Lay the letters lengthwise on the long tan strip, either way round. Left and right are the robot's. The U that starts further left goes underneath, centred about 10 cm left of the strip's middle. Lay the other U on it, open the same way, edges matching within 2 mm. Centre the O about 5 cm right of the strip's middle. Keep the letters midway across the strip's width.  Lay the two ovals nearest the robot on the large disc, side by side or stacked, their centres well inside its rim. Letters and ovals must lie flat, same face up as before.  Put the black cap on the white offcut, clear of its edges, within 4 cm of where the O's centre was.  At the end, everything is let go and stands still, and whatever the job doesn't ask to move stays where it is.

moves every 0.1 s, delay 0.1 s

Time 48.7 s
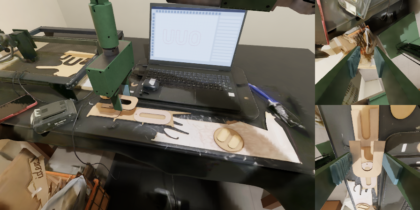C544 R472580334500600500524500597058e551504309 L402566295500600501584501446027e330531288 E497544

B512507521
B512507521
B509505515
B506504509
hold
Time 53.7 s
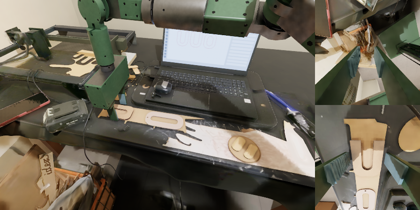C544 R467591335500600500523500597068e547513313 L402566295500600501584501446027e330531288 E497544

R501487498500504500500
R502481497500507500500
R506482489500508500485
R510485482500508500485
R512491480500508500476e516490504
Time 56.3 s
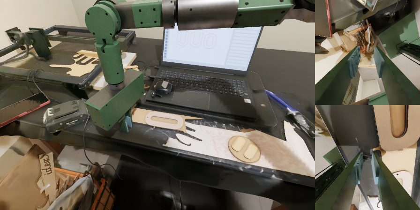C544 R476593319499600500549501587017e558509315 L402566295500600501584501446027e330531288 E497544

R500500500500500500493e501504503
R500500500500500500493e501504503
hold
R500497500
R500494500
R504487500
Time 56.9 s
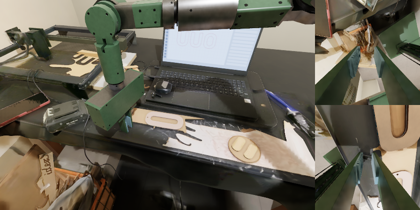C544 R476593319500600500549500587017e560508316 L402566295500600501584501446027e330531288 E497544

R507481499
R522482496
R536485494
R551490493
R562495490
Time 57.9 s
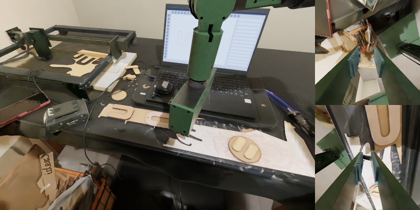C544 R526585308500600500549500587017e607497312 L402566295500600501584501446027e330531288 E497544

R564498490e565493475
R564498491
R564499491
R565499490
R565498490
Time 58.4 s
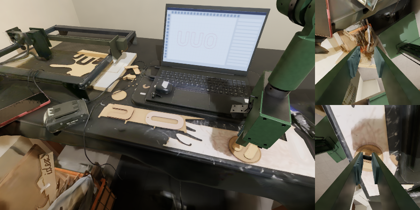C544 R560585301500600500549500587017e641499297 L402566295500600501584501446027e330531288 E497544

R559499491e560516456
R554501492e553518455
R544502494
R536504495
R523508498
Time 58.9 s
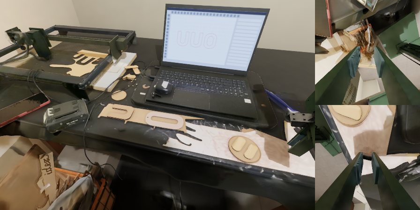C544 R587586295500600500549501587017e666508278 L402566295500600501584501446027e330531288 E497544

R513512500
R506512501
R502512501
R501508501
R501504501
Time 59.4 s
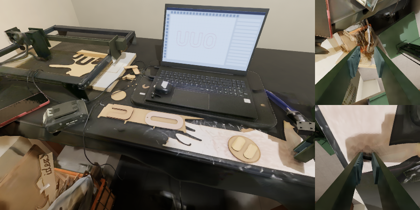C544 R590592295499600500549501587017e670512275 L402566295500600501584501446027e330531288 E497544

R500502502501500500514
R501500502501500500511
hold
hold
hold
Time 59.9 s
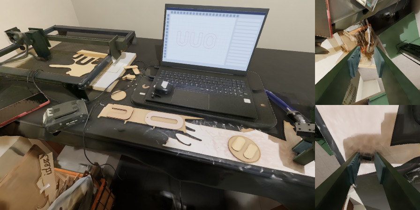C544 R590592295499600500549500587028e671513275 L402566295500600501584501446027e330531288 E497544

hold
hold
R500497500
R500494500
R500487498
R500480496
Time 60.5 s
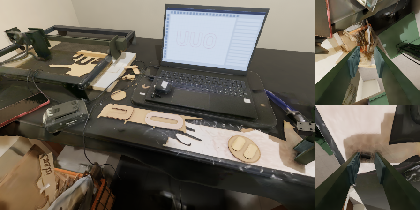C544 R591590295500600500549500587028e671512274 L402566295500600501584501446027e330531288 E497544

R499477490
R499477484
R499477481
R499479479
R499484483
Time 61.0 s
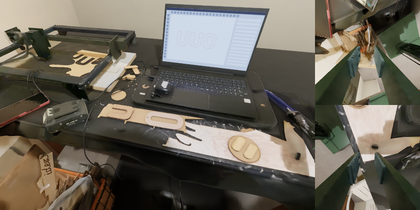C544 R590578286500600500549500587028e671508269 L402566295500600501584501446027e330531288 E497544

R499488487
R500494494
hold
hold
hold
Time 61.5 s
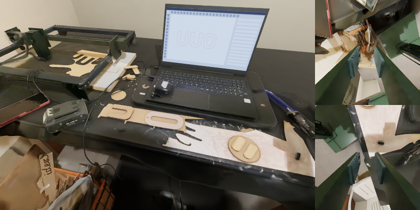C544 R590575283499600500549500587028e671507267 L402566295500600501584501446027e330531288 E497544

hold
hold
hold
hold
hold
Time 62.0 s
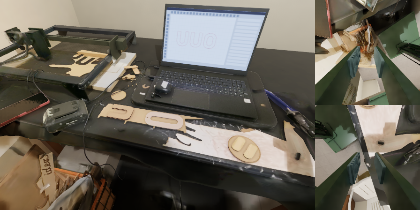C544 R590575283499600500549500587028e671507267 L402566295500600501584501446027e330531288 E497544

hold
hold
hold
hold
hold
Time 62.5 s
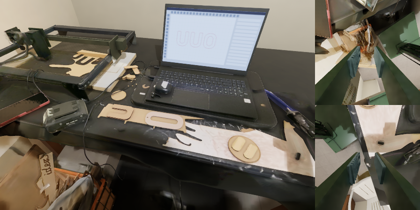C544 R590575283499600500549500587028e671507267 L402566295500600501584501446027e330531288 E497544

done
